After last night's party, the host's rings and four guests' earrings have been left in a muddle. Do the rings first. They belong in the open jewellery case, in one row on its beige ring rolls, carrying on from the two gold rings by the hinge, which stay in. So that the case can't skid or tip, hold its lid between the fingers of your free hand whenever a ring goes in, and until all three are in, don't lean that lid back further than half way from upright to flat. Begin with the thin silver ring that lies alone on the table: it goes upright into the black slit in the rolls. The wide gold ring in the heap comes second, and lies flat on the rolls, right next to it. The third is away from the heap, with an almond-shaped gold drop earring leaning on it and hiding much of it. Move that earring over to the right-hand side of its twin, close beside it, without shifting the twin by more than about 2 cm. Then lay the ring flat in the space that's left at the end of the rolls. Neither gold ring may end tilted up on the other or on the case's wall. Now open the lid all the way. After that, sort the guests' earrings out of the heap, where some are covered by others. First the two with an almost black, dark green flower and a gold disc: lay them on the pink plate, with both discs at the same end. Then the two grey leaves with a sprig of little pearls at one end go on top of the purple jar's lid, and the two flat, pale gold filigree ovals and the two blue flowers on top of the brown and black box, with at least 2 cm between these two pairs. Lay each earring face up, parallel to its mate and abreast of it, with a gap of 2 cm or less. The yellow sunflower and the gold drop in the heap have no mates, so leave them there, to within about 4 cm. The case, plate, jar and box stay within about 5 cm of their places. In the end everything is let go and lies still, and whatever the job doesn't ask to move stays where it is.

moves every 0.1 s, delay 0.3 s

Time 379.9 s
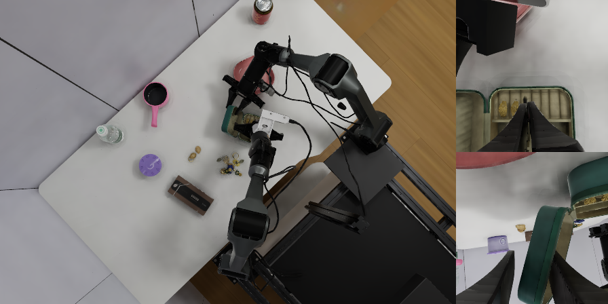C586 R505843304454554429577485438031 L527849295499587549597512480002

R500500501500500500495
R499501501501500500495
R499502501501500500495
R499502502501500500495
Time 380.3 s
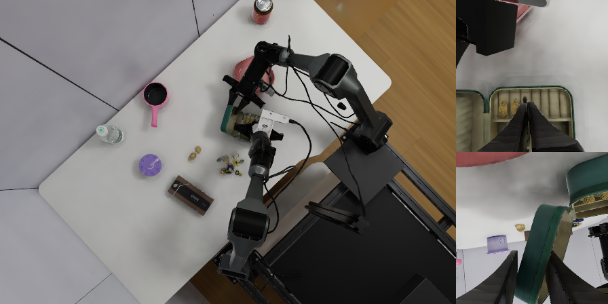C586 R505842304455553429577483439025 L527849295499587549597512480002

R499502502501500501495
R499502502502500500508
R500502501
R500502501
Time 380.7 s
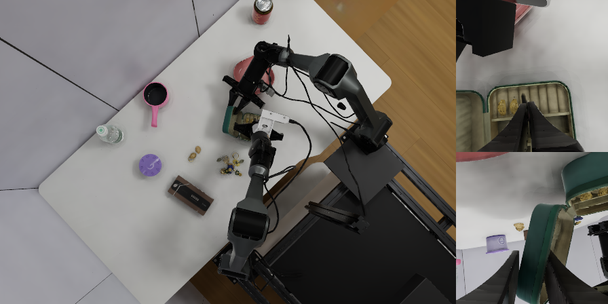C586 R505842303455553428577483439023 L527849295499587549597512480002

R500502502
R500502502
R500502502
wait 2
L499501501500498500500
L499502502500495500500
L499503503500493500500
L498503504500492501500
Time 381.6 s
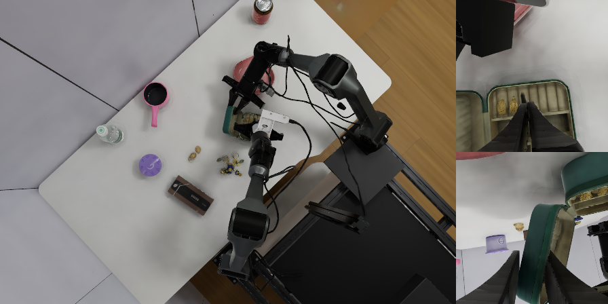C586 R505842303455553428578483439023 L527849295499587549597512481002

L500501504500494501500
L502498503501497500500
L502497502
L502497502
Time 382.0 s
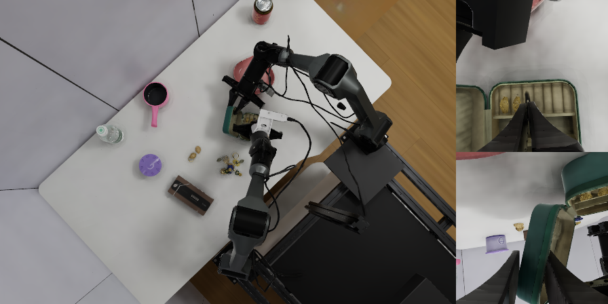C586 R505842303455553428578483439023 L526851296495588548598512488002

L503497502
L503498502
L502498502
L501498501
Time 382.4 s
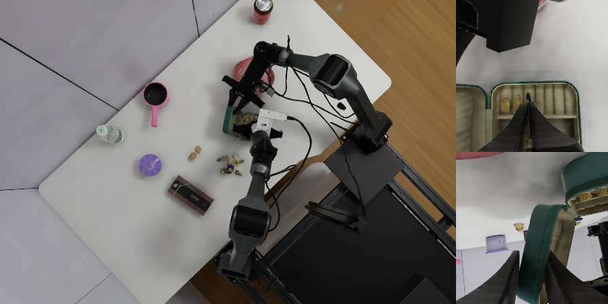C586 R505842303455553428578484439023 L526850296495588548599512489002

hold
hold
hold
L500501502
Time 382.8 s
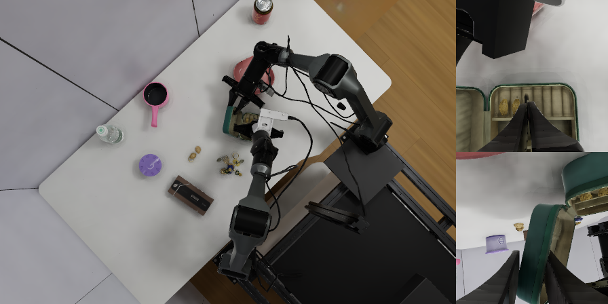C586 R505842303455553428578484439023 L527850297495587549599512489002

L500502503
L500503502
L499505501
L498507500
L498508500
L498508501
L498509501
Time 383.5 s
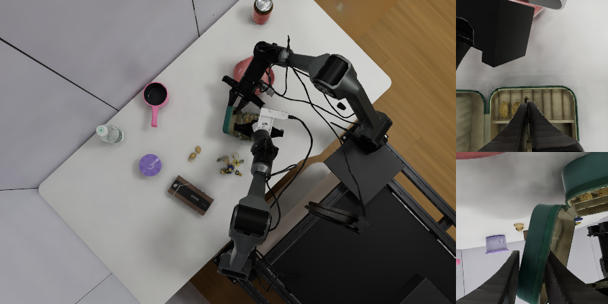C586 R505842303455553428578484439023 L526851297494587549599513489002

L499507501
L498505500
L498504500
L498504500
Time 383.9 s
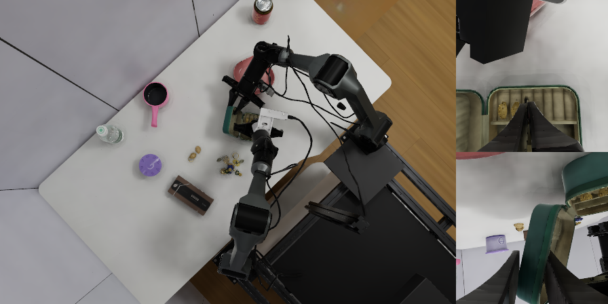C586 R505842303455553428578484439023 L526852297494587549598513488002

L498504499
L499504499
L499503499
L500503499
L499503499
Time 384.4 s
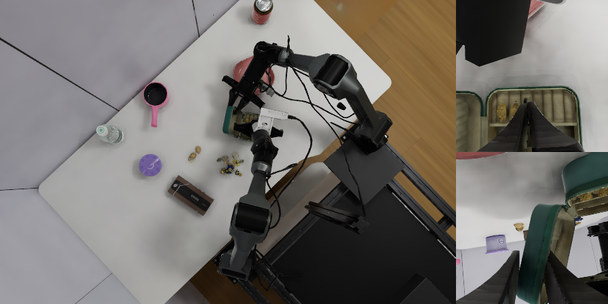C586 R505842303455553428578484439023 L526852297495587549598513488002

L500502499
hold
hold
hold
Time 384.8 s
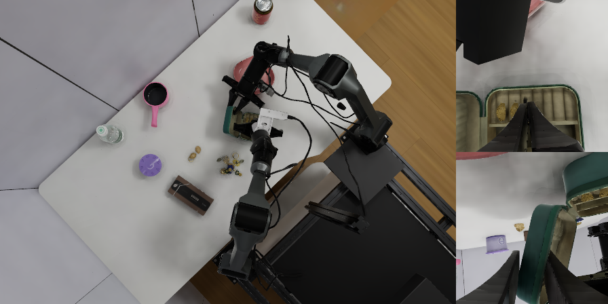C586 R505842303455554429578484439023 L526853297495587549599512488002

hold
L499499500500499500508
L500499500500499500508
L500499500500499500506
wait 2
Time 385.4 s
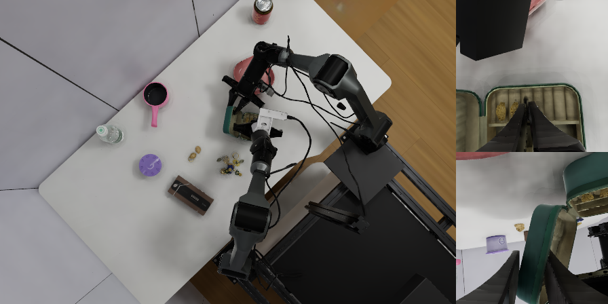C586 R505842303455554429578484439023 L526853297495587549599512489008

hold
hold
hold
hold
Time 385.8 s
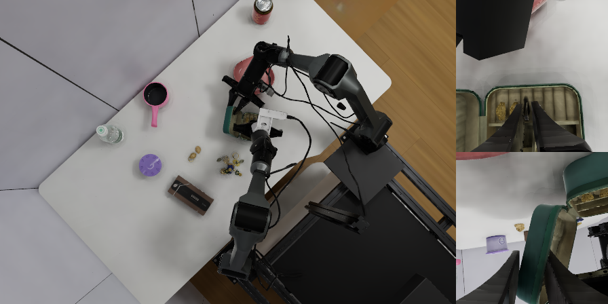C586 R505842303455554429578484439023 L526853297495587549599512489009

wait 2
L500489499
L501479499
L497471494
L496467490500500499500
L483476476493499499509
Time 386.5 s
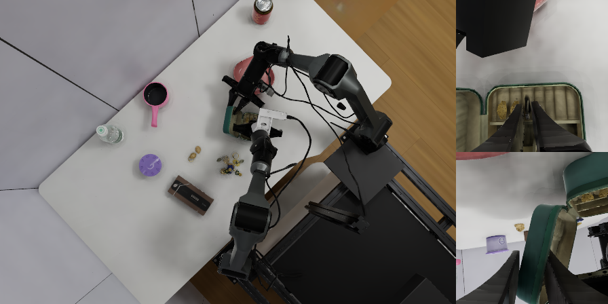C586 R505842303455554429578484439023 L525851296493588547599513489009

L469489462485498500509
L465499450480499499512
L468502445478501496508
L478508446480503493510
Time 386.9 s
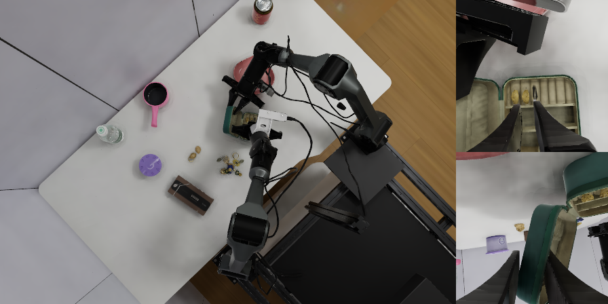C586 R505842303455554429578484439023 L519843289493591540599513489019

L485513448483504490506
L491523461490503492500
L495529473496502495500
L498525487
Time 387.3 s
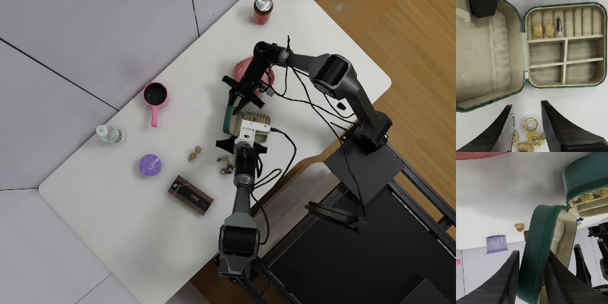C586 R505842303455554429578484439023 L510846272499598519599504486030

L499519496
L500512500
L500507501
L501504502
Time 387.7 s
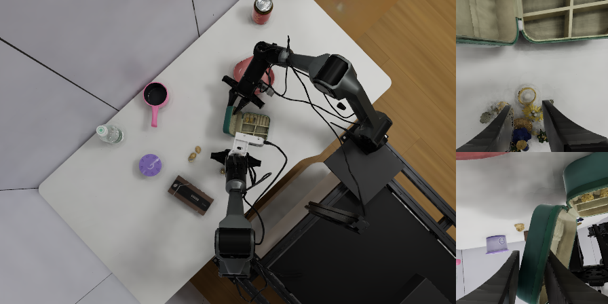C586 R505842303455554429578484439023 L509852266501599517599501484030

L501503501
L501503501
L501503501
L501503501
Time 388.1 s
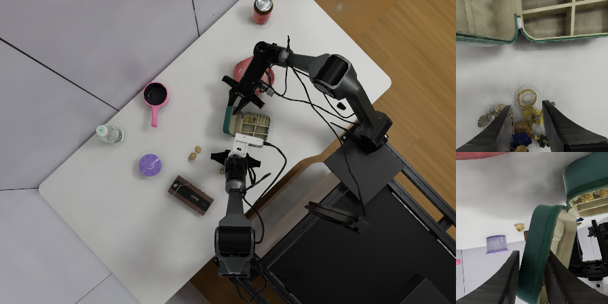C586 R505842303455554429578484439023 L509853266502598517599501484030

L501502500
hold
hold
hold
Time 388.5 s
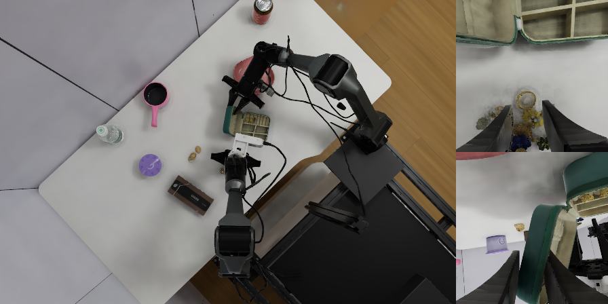C586 R505842303455554429578484439023 L510854266502598518599500484030

L500502501504489500500
L500504502509479500500
L500504504512471500500
L501502506513471500500
L501498507512477500500
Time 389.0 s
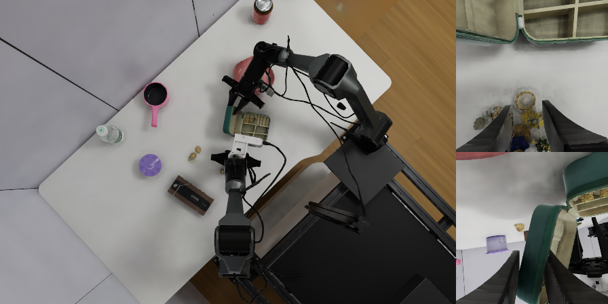C586 R505842303455554429578484439023 L509856266501598520600500495030

L501497507510483500500
L501499506507491500500
L502502505504496500500
L502505504
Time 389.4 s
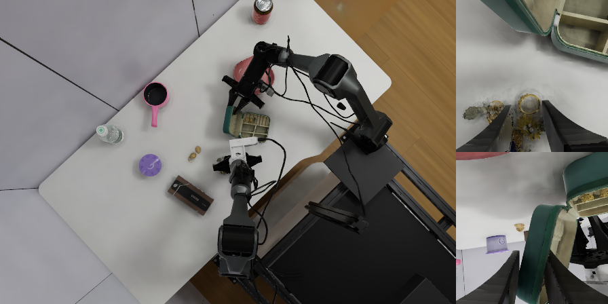C586 R505842303455554429578484439023 L509858266492595530597500525030

L502509502
L502507501
L502503500
L502502499
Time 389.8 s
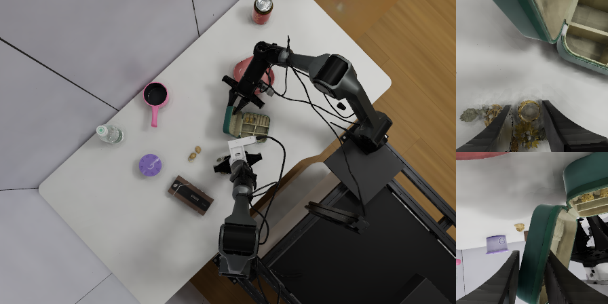C586 R505842303455554429578484439023 L509859267491594533596499528030

L502502499
L502502498
L502502499
L501502499
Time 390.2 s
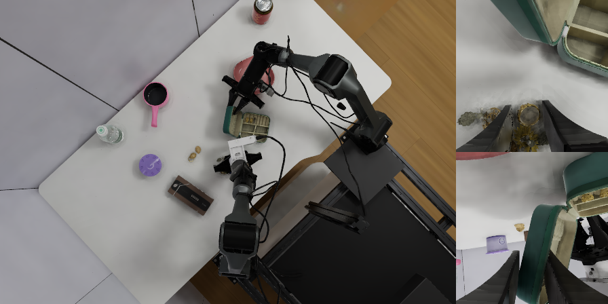C586 R505842303455554429578484439023 L509860268491594533596499528030

L501502499
L501502498
L501502499
L500502499
L500502499
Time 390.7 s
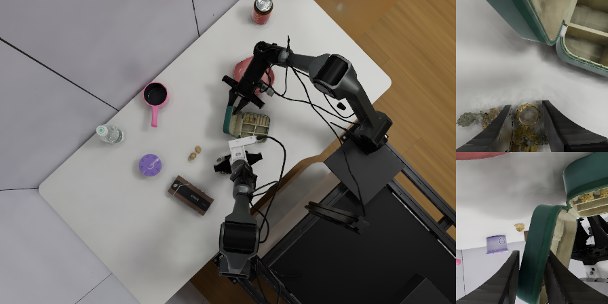C586 R505842303455554429578484439023 L509860268491594534596500527030

L500502499
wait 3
L500502499
L500503499
L500503499
L500503499
L500503499
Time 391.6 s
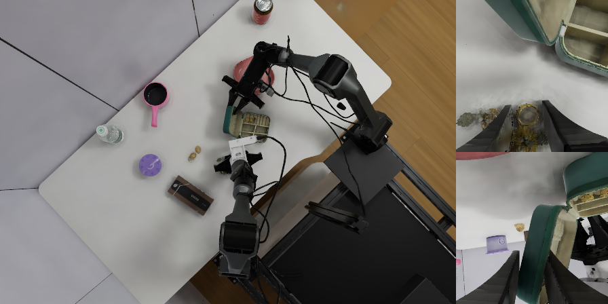C586 R505842303455554429578484439023 L509860268491594534596500527030

L500503499
L500503499
L500503498
L500503499
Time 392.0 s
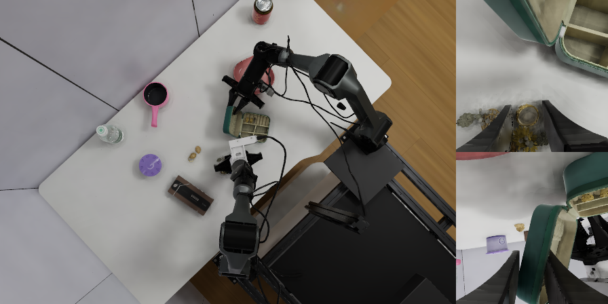C586 R505842303455554429578484439023 L509860268491594534596500527030

L500503499
L500503499
L500503499
L500503498
L500503498
L500503499
L500501498
L500499498
L500499498499501500485
L500500498499500500485
L499500498499500500491
L498500498500499501494
L498500498500499501494
L499500498499499500494
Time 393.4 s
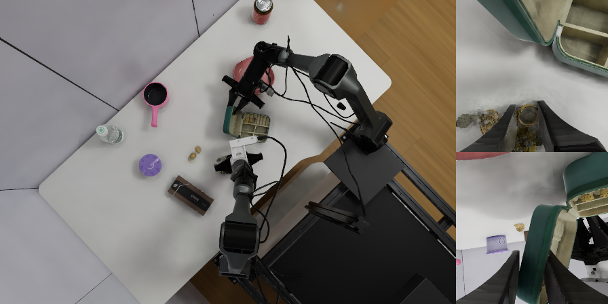C586 R505842303455554429578484439023 L510860268491594534597500525021

L499500498499500500504
L499500498
L498500498
L498500499
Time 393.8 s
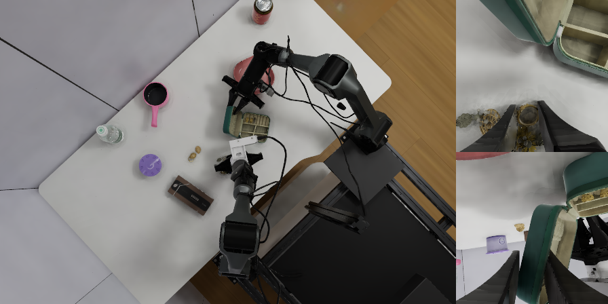C586 R505842303455554429578484439023 L510860268491594534597500526021

L498500498
L498500498
L498500498
L498500498
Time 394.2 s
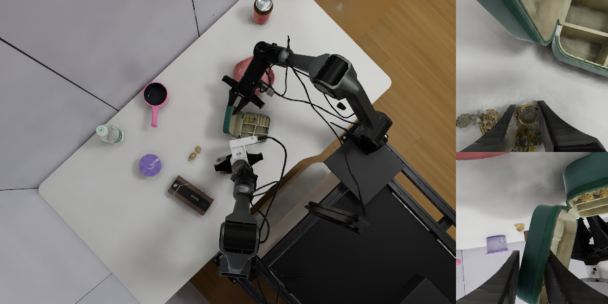C586 R505842303455554429578484439023 L510860268492594534597500525021

L498500498
L498500499
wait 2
L499495502501499500500
L498491504502499500500
L498485505503500500500
L498479507504500500500
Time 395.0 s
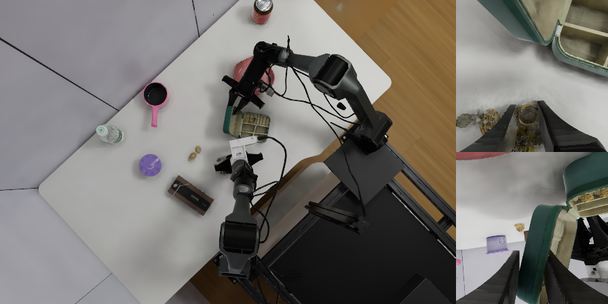C586 R505842303455554429578484439023 L510860268492594534597499526021

L501465505505501501500
L504452505505501500500
L511453504506508500500
L520459504507516500500
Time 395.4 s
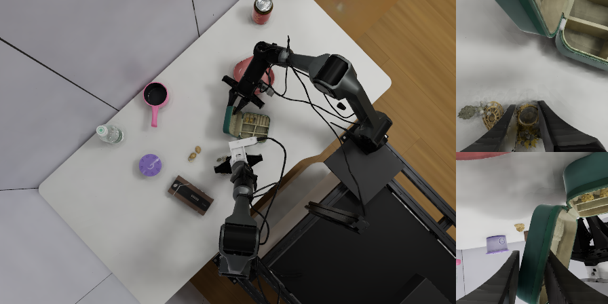C586 R505842303455554429578484439023 L509857266491594532596500527021

L527469515510524500500
L529477524511529501500
L532481549512527501500
L535480573513523500500
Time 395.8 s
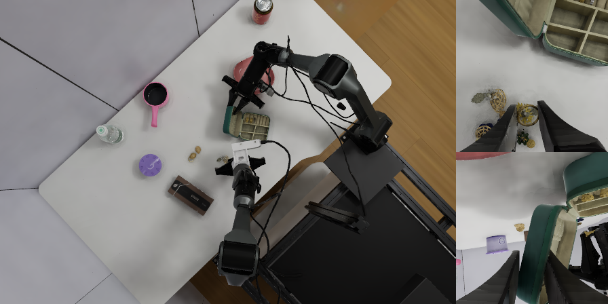C586 R505842303455554429578484439023 L514847264496594535599500512021

L534482584513519499500
L531484582512518499500
L525492565510515499500
L520498551509512500500
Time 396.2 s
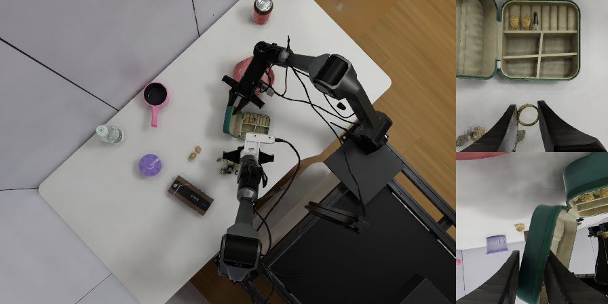C586 R505842303455554429578484439023 L522846280504591540600499490021

L514501534507507500500
L510500526507503500500
L507492521507502500500
L506486519508501499500
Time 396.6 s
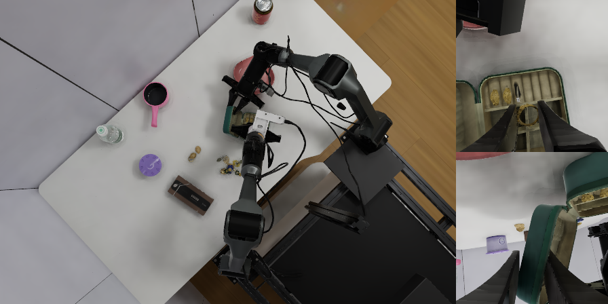C586 R505842303455554429578484439023 L528851294511590542597499477021

L505482518508501499500
L504482518508501499500
L504483517508501500500
L504483517508501500500
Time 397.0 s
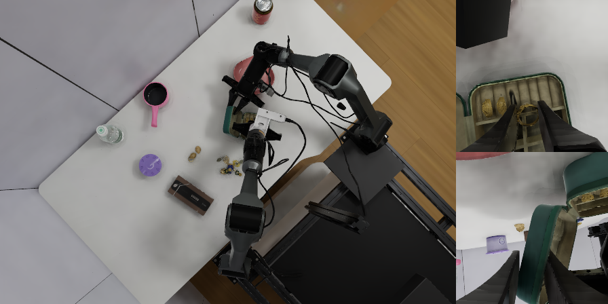C586 R505842303455554429578484439023 L529853295511590541597499477021

L503485514507501500500
L501489509504501500500
L500493505
L500495502
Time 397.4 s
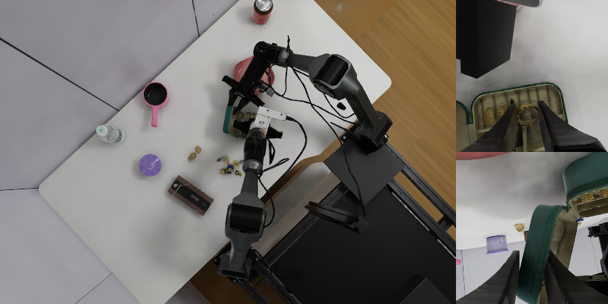C586 R505842303455554429578484439023 L530851298512588545597499476021

L499497500
L500498500
hold
hold
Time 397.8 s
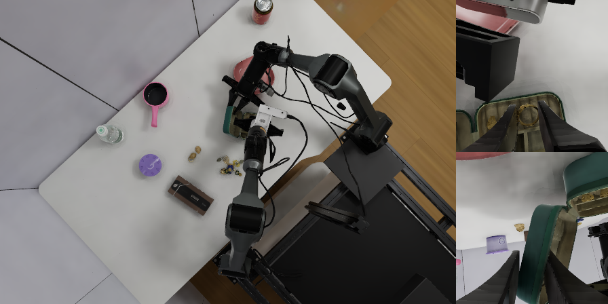C586 R505842303455554429578484439023 L530849299512587547597500476021

hold
L499504500500499500500
L499508501500497500500
L499510501
L500512500
L500512499
L500512498
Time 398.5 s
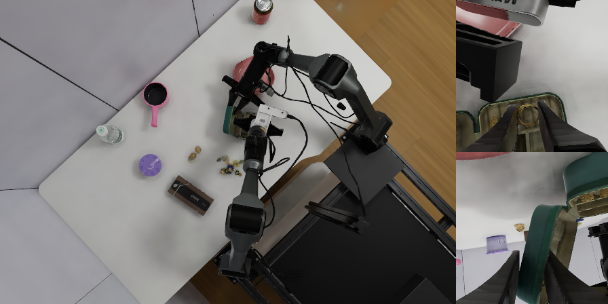C586 R505842303455554429578484439023 L529849300511587548597501477021

L500511497
L500510497
L500510497
L500510497
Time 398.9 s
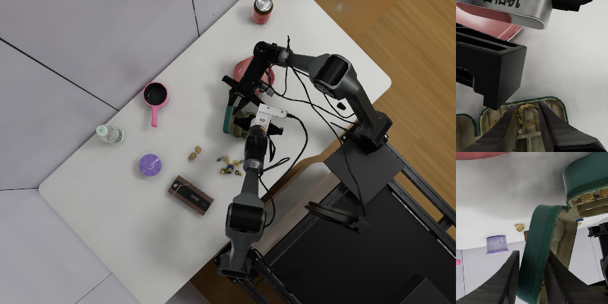C586 R505842303455554429578484439023 L529850300511587549597501478021

L500508497
L500506497
L501503498
L501501499
hold
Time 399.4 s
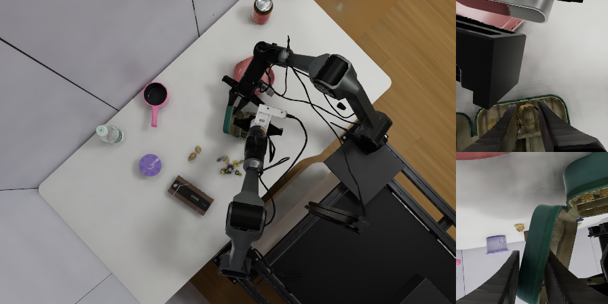C586 R505842303455554429578484439023 L529852300511587548598500478021

hold
hold
L500500500500501500514
L500500500500501500508
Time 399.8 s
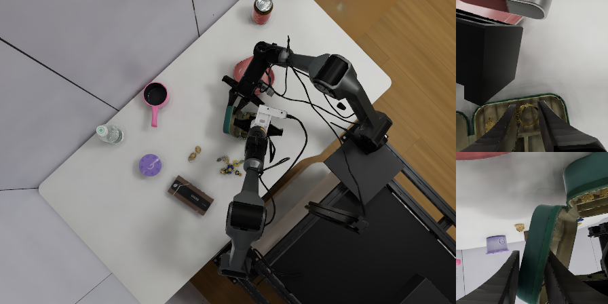C586 R505842303455554429578484439023 L530852299511587548598500478021

hold
hold
hold
hold
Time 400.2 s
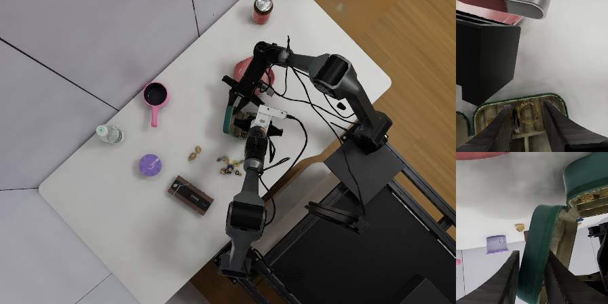C586 R505842303455554429578484439023 L530852299511587548597501477029

hold
hold
hold
hold
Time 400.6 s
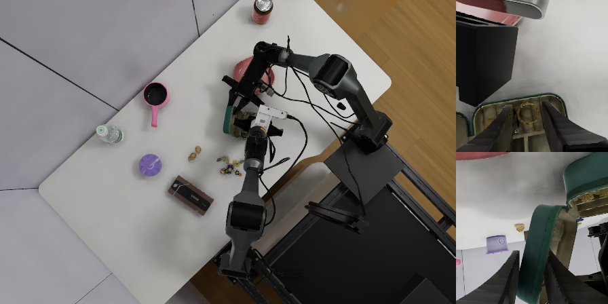C586 R505842303455554429578484439023 L530852299511587548597500477029

hold
L499489500
L498478499
L497461494
L497447490
L489445485501500501500
L482450480499501502500
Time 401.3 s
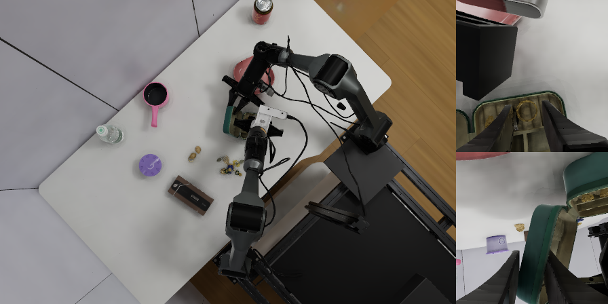C586 R505842303455554429578484439023 L530847298511588547597500477029

L464469467494505506500
L449486455489509510500
L447497446486512510500
L452499443486513508500
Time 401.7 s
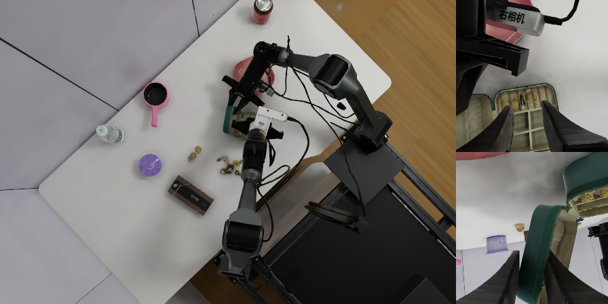C586 R505842303455554429578484439023 L522832291509588546597503475029

L450498446485517507500
L446497449484520506500
L441496468483523510505
L437495485483525513505
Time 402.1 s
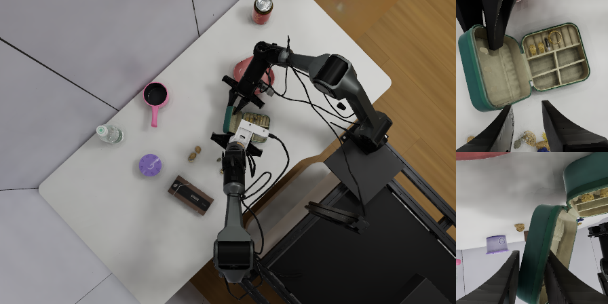C586 R505842303455554429578484439023 L504832275507595530591506460029

L439502497485522513506
L442514497485519511500
L455532491487512506500
L466543488490506502500
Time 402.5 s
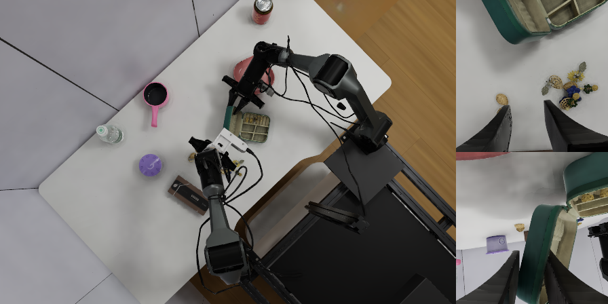C586 R505842303455554429578484439023 L487831270502599516580508440035

L476546488492503501500
L481544490494502501500
L486533492496502501500
L490523494497502501500
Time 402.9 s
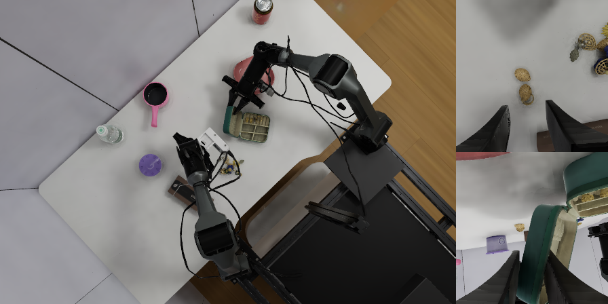C586 R505842303455554429578484439023 L474845267500600503574502433036

L493512496
L496505497
L497502496
L498501496
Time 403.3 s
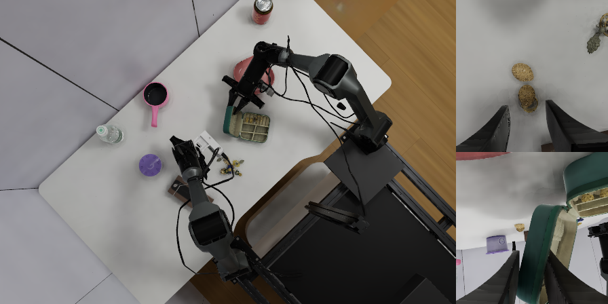C586 R505842303455554429578484439023 L471852266500600501574501432036

L498502496
L498501496
L499501497
L499501498
hold
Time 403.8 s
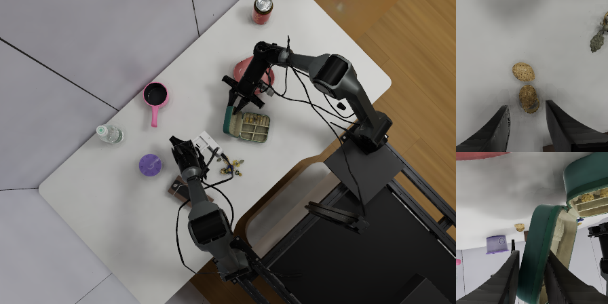C586 R505842303455554429578484439023 L471853266500600501573501432036

hold
hold
L503505501500505499500
L506510502500510499500
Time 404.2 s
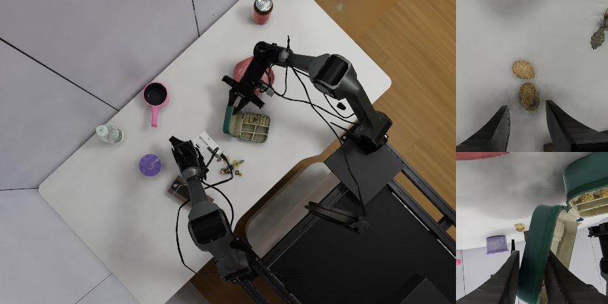C586 R505842303455554429578484439023 L471853266499600500573501431036

L505513502500509500500
L503514502501505500500
L502512503
L502511504
L502506503
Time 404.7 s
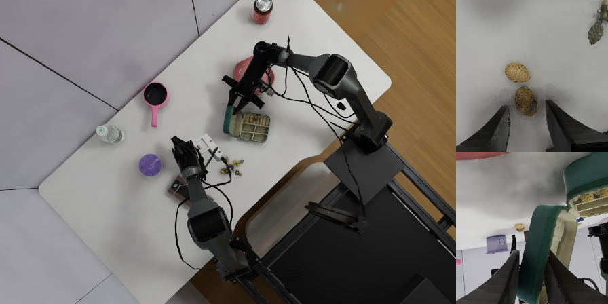C586 R505842303455554429578484439023 L471856265500600499567500426036

L502503503
L502501503
L502500503
L502500503
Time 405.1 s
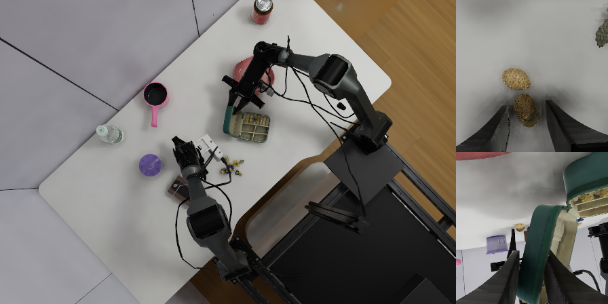C586 R505842303455554429578484439023 L471859265500600500567500426036

L502500503
L502499502
L502499502
L501500501
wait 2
